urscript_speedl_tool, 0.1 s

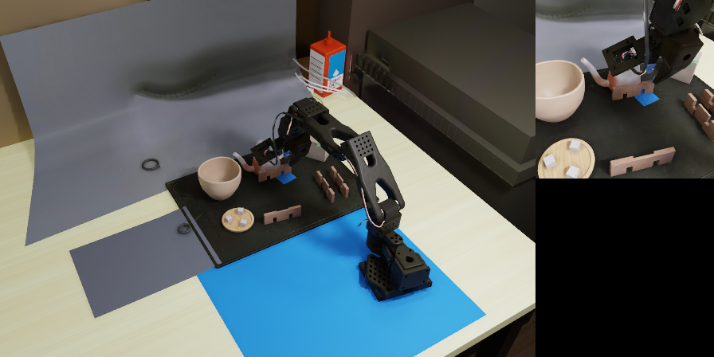R 38 708 872, -14 97 22, 41 25 -87, 19. Camera 758, 0 66 75, 100 0 0

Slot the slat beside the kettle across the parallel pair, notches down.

speedl(in_tool([-0.004, 0.008, 0.039, -0.11, 0.02, 0.00]), a=5)
rq_move(209)
